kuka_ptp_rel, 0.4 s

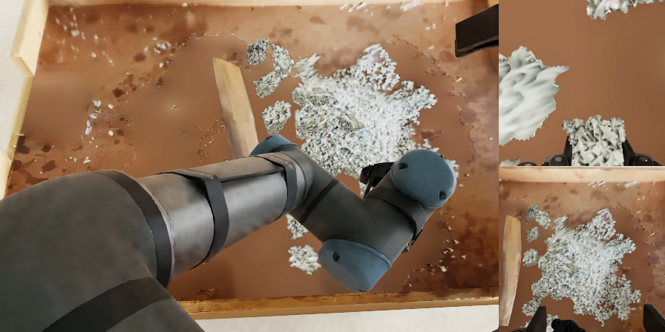R joints -71 -54 -112 -77 81 15, 380 -307 433, 49 0 -87, 1 -100 1, 87. L joints -137 -114 -112 -44 90 -28, 269 -238 18, 0 1 -100, -34 -94 -1, 43. Camera 67 6 767, 46 -6 -89, -7 -100 3

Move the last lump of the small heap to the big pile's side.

R: GRIP(87.6)
L: PTP_REL {A1 0.02, A2 6.27, A3 3.72, A4 -9.95, A5 0.00, A6 0.02}
L: GRIP(60.8)
